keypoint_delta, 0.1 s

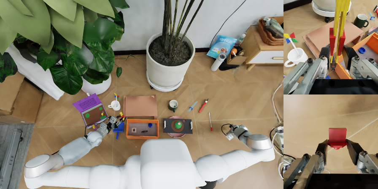R 798 1421 309, 39 87 30, -61 0 79, 37. L -182 1203 355, 52 53 67, 79 -1 -61, 22. Camera 1506, -2 91 41, 100 2 0

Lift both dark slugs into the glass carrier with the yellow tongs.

R500500500477500530523500470 L482502513481500517489500503
